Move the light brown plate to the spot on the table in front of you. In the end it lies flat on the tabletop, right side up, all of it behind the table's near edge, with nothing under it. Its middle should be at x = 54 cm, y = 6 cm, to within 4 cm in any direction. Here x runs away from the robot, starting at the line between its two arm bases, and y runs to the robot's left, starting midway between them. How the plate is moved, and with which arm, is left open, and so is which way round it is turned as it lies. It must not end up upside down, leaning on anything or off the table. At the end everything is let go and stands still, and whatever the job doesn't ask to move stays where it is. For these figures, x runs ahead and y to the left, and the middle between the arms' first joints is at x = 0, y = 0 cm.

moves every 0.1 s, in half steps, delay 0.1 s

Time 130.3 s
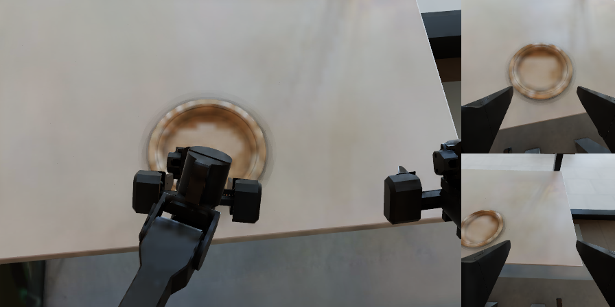C564 R573681338491565576599499513086 L490709344501574568600505493086

hold
hold
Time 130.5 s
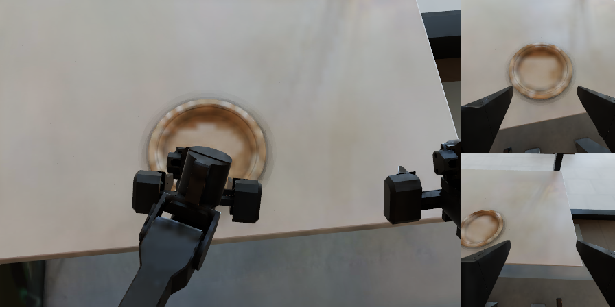C564 R573681338491565576599499513086 L490709344501574568600505493086

hold
hold
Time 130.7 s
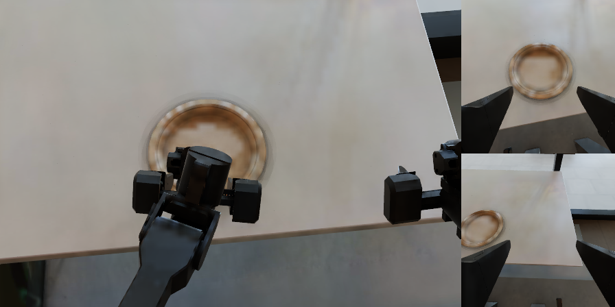C564 R573681338491565576599499513086 L490709344501574568600505493086

done
